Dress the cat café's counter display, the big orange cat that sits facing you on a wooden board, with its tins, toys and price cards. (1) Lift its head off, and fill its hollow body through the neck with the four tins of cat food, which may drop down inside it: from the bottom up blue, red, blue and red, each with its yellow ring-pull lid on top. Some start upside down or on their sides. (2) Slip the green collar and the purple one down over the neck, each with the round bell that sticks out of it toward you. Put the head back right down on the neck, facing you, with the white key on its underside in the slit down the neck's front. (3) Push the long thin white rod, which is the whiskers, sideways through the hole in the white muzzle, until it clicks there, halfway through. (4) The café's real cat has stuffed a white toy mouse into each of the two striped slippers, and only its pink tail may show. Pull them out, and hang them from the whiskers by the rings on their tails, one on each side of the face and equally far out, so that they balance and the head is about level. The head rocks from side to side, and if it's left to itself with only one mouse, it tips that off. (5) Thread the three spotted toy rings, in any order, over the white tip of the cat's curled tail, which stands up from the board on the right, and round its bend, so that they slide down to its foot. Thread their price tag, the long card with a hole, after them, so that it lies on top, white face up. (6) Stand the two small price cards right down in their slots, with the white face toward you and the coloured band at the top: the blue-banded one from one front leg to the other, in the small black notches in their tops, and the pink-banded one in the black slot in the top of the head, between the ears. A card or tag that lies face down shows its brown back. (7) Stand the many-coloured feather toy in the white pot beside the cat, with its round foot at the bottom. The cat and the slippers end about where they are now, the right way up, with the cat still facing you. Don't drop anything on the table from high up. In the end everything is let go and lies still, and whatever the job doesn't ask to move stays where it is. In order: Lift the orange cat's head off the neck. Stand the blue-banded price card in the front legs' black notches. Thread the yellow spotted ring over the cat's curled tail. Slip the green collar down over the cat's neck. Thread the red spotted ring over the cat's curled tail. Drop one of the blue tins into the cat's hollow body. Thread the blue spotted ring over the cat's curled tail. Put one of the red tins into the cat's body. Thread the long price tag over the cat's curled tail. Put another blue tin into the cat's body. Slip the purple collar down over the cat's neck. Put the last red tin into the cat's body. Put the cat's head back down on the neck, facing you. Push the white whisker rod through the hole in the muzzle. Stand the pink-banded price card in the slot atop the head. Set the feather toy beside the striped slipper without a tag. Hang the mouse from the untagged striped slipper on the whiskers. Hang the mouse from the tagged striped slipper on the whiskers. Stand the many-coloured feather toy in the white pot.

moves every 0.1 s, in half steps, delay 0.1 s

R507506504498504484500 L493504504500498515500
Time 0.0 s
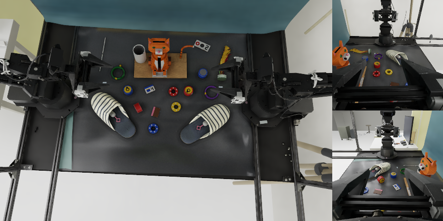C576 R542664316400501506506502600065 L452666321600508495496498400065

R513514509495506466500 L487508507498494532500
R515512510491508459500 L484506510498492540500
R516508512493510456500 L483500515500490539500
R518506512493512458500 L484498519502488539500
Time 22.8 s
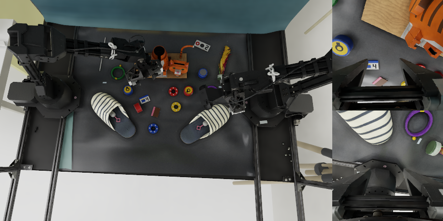C576 R569701312525597506481499598061 L480720339505600494591498541058

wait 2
L494484493490502494500
L488470487479502491500
L478466481474500486500
L470472479471498485500
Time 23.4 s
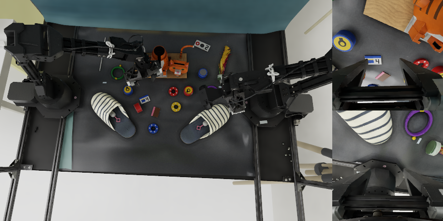C576 R569701312526596506481499598061 L479717336508598484592499539058

L471488475472498487500
L478500473474498488500
L486506479481496491500
L494510487490496492500
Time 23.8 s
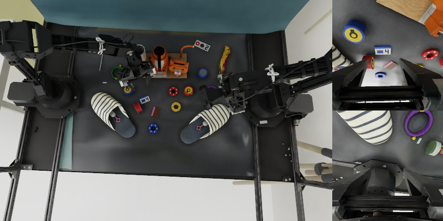C576 R569701312526596506481499598061 L474717331514594469592499539058

L500510494497498495500
L503512497
L502514493
L502518491
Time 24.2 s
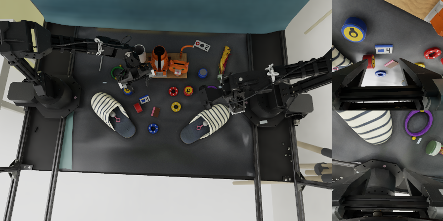C576 R569701312526596506481499598061 L474718330517593468592497540058

L501520489
L501518489
L500512494
L499508496
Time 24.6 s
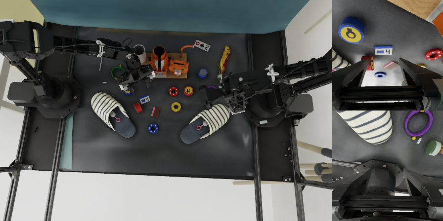C576 R569701312526596506481499598061 L475720329517593468592497540058

L499506498
L499506498
L499506498
L498504499
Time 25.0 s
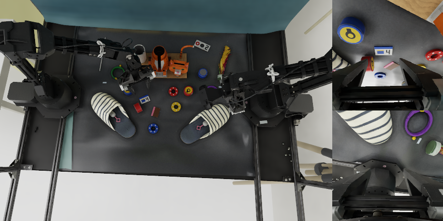C576 R569701312526596506481499598061 L475721329516593468592498540058

hold
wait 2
L502520493
L505534486
L506538484
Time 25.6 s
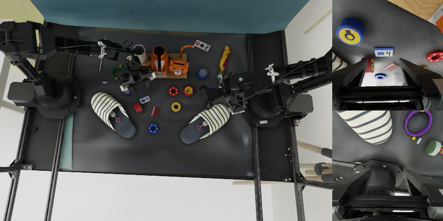C576 R569701312526596506481499598061 L475724328516593468592498540058

L506534484
L504528491
L502522493
L501520496
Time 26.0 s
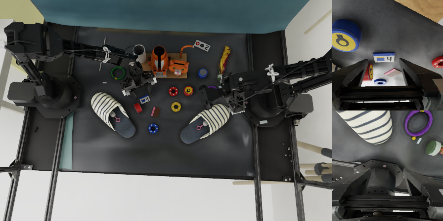C576 R569701312526596506481499598061 L476729326516593468592498540058

L503518495
L502516493
L502516493
L501512496
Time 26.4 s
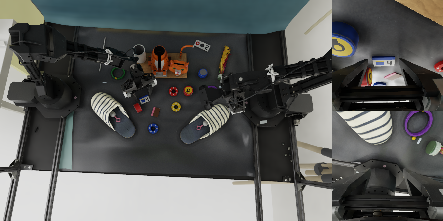C576 R569701312526596506481499598061 L476732325516593468592498540058

L499508496
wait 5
L500496500
L502490501499500498500
L504490501499500498473
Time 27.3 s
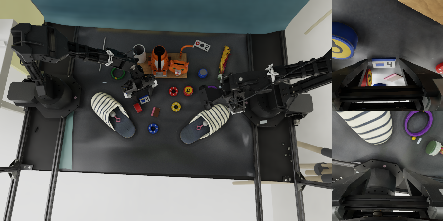C576 R569701312526596506481499598061 L476733325516593468592498540058

L502492501499500498473
L504492501499500498485
L502492501499500498488
L502492501501500498488
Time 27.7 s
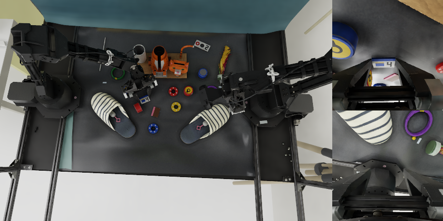C576 R569701312526596506481499598061 L476732325516593468592498540043

L502492501501500498488
L510468506510502499490
L515444510518504499490
L516446514532508502490
L513456519539510506490
L513470526544512509490
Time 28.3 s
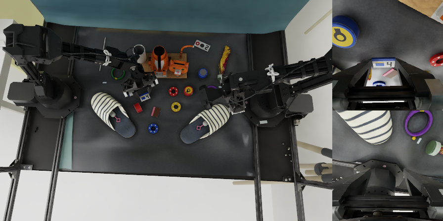C576 R569701312526596506481499598061 L477725326511598485593495536043

L515472531544512509490
L520470536545512507490
L522470536545510507490
L524472535544510509490
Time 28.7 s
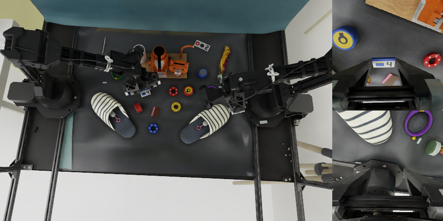C576 R569701312526596506481499598061 L479720331505599510596492529043

L524472535544512509490
L524472537546512509490
L524470537546512509490
L524470537545510507490
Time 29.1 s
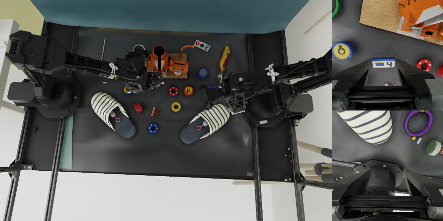C576 R569701312526596506481499598061 L482717335501595532597492521043

L524470537545510507490
L526470536545510507490
L526472536546510509490
L529470538545510507490
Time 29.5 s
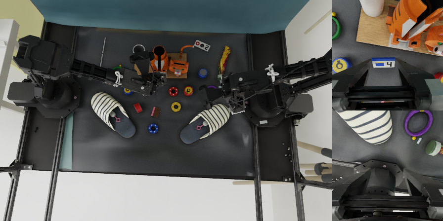C576 R569701312526596506481499598061 L485712341498581558599494512043

L526470536545512507490
L528470536547512506490
L530468535547512506490
L528472536547510506490
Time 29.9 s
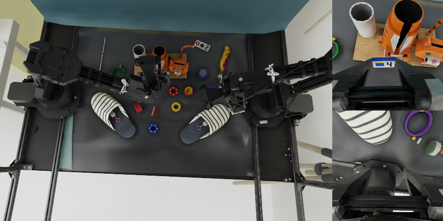C576 R569701312526596506481499598061 L488709346498566575600497505043

L530472535547510506490
L530480534545510507490
L529484530543510505490
L524488519532508502490
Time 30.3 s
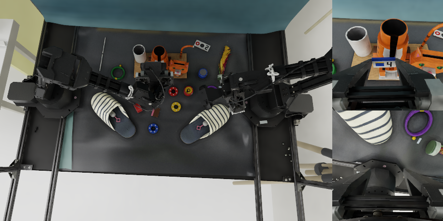C576 R569701312526596506481499598061 L491708351500545590600502499043

L519496507518504499490
L515502500508502498490
L512506497
L512506497
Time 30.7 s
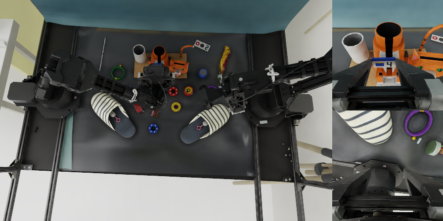C576 R569701312526596506481499598061 L492710352500539592600504498043

L511506495503502497490
L511504495
L512498497503502495490
L510494499503502495490
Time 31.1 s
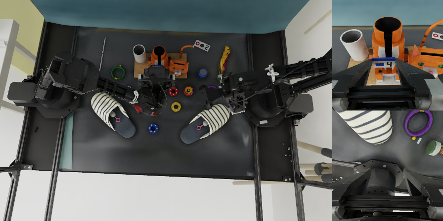C576 R569701312526596506481499598061 L493712351500539592600504498043

L510492499
L508492500
L508492500
L506494500
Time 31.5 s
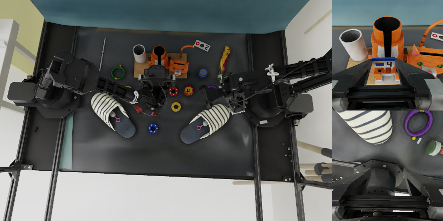C576 R569701312526596506481499598061 L493711351501538592600503498043

L506496500
hold
hold
hold
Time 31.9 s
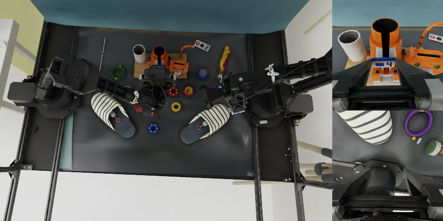C576 R569701312526596506481499598061 L494711351502538593600502497043

hold
L501504498
L503510495
L504512493502500499490
L504514491
L503508495
hold
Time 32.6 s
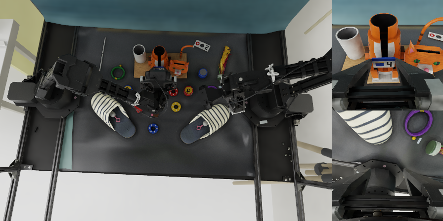C576 R569701312526596506481499598061 L495713350502537593600502497043

hold
hold
L499506502
L499510502
L498516501
